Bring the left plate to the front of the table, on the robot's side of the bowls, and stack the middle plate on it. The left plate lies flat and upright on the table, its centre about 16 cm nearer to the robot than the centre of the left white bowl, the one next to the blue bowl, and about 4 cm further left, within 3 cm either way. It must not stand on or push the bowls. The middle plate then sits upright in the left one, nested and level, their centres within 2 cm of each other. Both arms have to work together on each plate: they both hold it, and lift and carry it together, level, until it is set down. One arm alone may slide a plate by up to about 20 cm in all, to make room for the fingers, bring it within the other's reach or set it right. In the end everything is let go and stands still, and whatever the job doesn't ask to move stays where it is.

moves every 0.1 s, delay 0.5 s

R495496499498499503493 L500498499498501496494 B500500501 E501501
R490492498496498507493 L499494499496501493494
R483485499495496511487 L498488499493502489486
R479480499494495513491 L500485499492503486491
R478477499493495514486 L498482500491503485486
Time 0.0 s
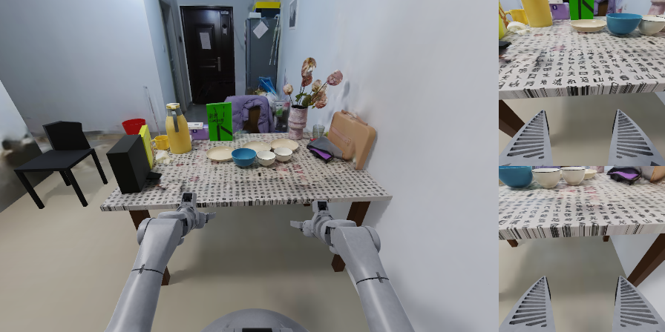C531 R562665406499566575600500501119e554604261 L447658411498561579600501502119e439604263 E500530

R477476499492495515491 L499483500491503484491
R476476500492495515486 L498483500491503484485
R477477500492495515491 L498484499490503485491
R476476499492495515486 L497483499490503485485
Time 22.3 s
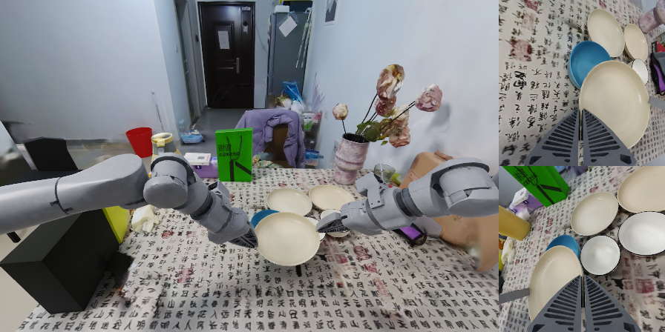C529 R552613355455578543588548504002e629555250 L505620349547584527587451503003e388535293 E500530

R506523481 L515514490
R502531486e489509481 L511526491
R498532490e492506485 L508530494e507510505
R496529493 L505527497e506505505
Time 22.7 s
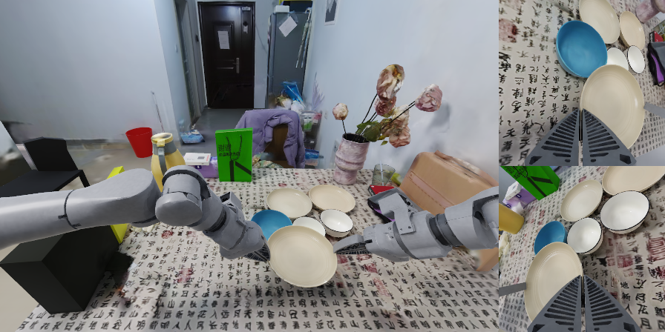C529 R561619342456579542587549501002e623566235 L513623340547584526587451501002e391539296 E500530

R494522498 L503518505
R495518499 L504515505
R495512500e500499496 L504513502
R495509499e503495496 L504510500
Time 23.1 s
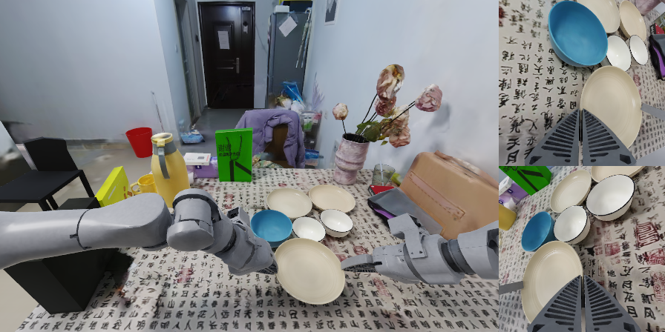C529 R565629337456579542588548500002e618571227 L518632335548584526587451499002e394544299 E500530

R500500500500500500499 L500500500500500500498 B500500500
R500500500500500500499 L500500500
R500496501 L499497499
R500495501 L499496499
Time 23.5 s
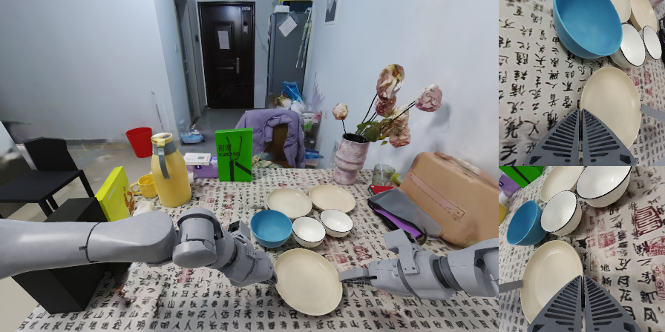C529 R565638336456580542587548499001e616574225 L518640335548584526587451500002e395546300 E500530

R500496501 L500497500
hold
hold
R500498500500500500514 L499499500500500500514
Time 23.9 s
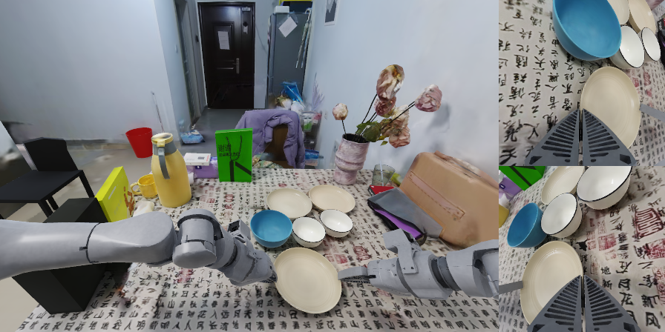C529 R565639337456579543587549499002e616573225 L518640336548583527587451499002e395546300 E500530

R500498500500500500513 L499498500500500500512
R502496500500500500519 L497496500500500500518
R504495500500500500510 L496494500500499500510
R507490498500500500505e509487500 L492488500500499501506e495483501
R509485498e512483500 L490482501e493478500
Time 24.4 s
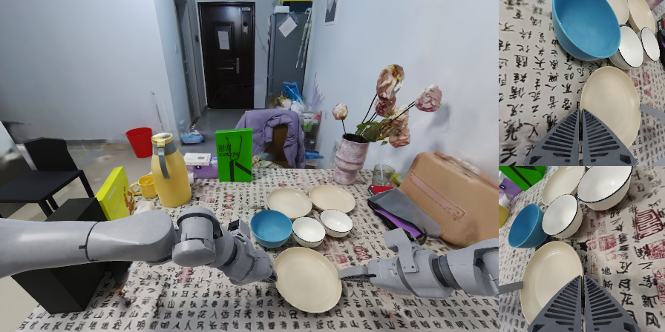C529 R565638337456579543587549499002e617573225 L518639336548584527587450499003e395545299 E500530

R508477497 L491470507
R506471497 L492465505
R504474496 L495468503
R502479496 L497473503
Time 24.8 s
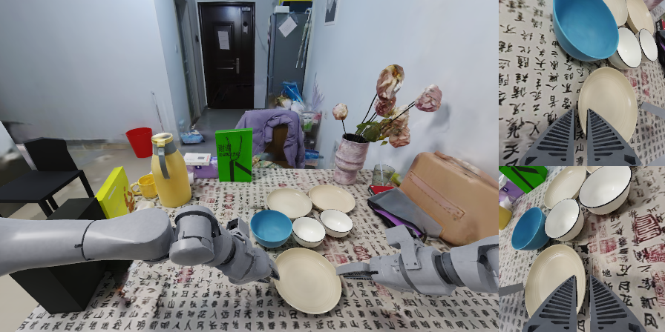C529 R566635338456578544587549500021e618572225 L517637335548584526587451499021e394543299 E500530

R501490497 L498485502
R500499497e504493501 L499495502e499490501
R500502498e503495501 Le499493501
R500502499 L500496505
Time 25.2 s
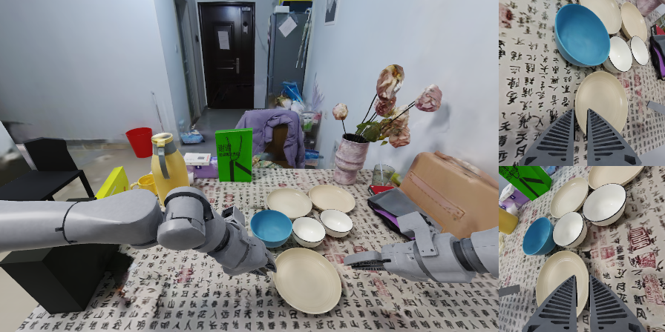C529 R569624338455578545587550500021e622566226 L514626335547584527587451500021e391536299 E500530

L500498503
L501499501
hold
hold
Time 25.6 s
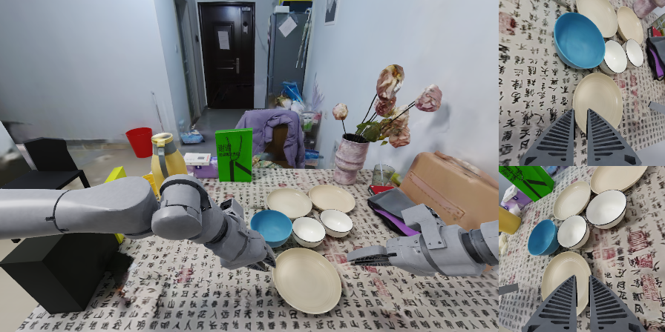C529 R569619337456578544587549500021e624563226 L513622335547584527587452499021e391532299 E500530

R499500512 L500499512
R497499523 L501497523
R495496534 L500496534
R494494538 L501496537
